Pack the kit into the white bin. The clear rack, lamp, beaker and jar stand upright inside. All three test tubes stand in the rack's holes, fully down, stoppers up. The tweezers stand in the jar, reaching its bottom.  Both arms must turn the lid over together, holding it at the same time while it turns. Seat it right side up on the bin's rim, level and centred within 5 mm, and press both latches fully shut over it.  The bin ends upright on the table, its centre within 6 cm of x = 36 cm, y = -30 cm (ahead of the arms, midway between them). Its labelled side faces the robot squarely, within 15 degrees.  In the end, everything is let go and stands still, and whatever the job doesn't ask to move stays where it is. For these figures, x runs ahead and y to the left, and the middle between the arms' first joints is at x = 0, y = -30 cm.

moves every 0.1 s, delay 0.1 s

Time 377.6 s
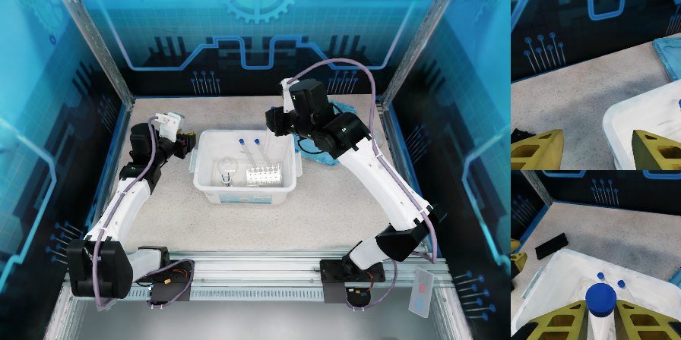C560 R513645374453554569587519545014 L446672385536537586593498463043

R488493517508501503500
R490489514508501504500
R493485510507501505500
R495485507506500505500
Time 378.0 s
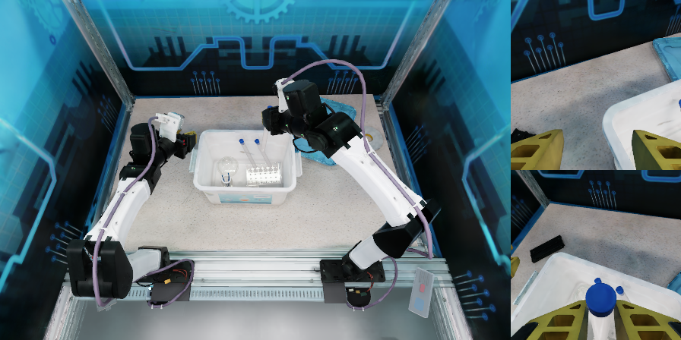C560 R511647377454553571588517544014 L446672385536537586593498463043

R496488504504500504500
R498492502503500503500
R499495501
R500498500
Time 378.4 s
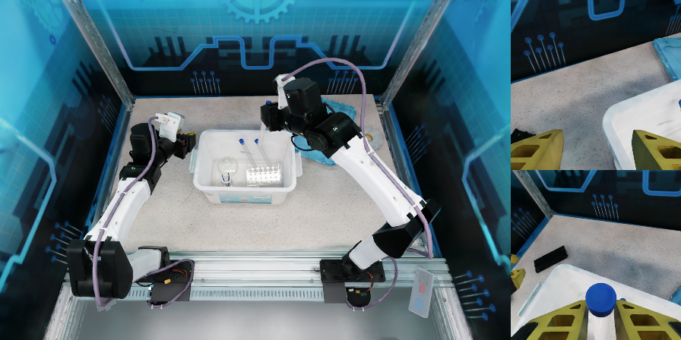C560 R509644378453548574588518545014 L446672385536537586593498463043

hold
hold
R501501498
hold
